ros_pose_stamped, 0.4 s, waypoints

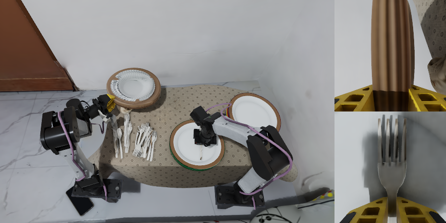R 231 -149 37, 7 2 -100, -2 -100 -2, 8. L 381 288 138, 69 -72 -8, -7 4 -100, 29. Camera -159 19 965, 51 1 -86, 5 -100 2
right_pose: {position: {x: 0.2311, y: -0.1490, z: 0.0369}, orientation: {x: -0.999, y: 0.012, z: -0.036, w: 0.010}}
right_gripper: {position: 0.0078}
left_pose: {position: {x: 0.3808, y: 0.2883, z: 0.1384}, orientation: {x: -0.282, y: 0.678, z: -0.632, w: 0.247}}
left_gripper: {position: 0.0293}

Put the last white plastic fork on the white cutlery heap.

right_pose: {position: {x: 0.2289, y: -0.1482, z: 0.0601}, orientation: {x: -0.999, y: 0.014, z: -0.033, w: 0.008}}
right_gripper: {position: 0.0014}
left_pose: {position: {x: 0.3808, y: 0.2883, z: 0.1383}, orientation: {x: -0.281, y: 0.678, z: -0.633, w: 0.246}}
left_gripper: {position: 0.0000}
